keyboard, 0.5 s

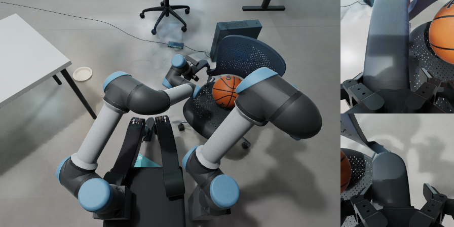R 616 975 628, 24 93 29, 77 0 -64, 85. L 148 1011 905, 36 86 38, 73 0 -68, 85. Camera 1622, 0 86 51, 100 0 0

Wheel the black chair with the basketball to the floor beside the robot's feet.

R> d5 r1 s7 L> d7 f2 s5
